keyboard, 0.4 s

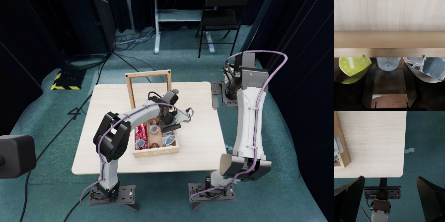R 235 586 417, 0 90 43, 100 -1 2, 86. L -5 827 442, 36 93 5, 12 0 -99, 46. Camera 884, -1 83 56, 100 1 0

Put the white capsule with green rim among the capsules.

L> a2 f11 s2 j1 x1
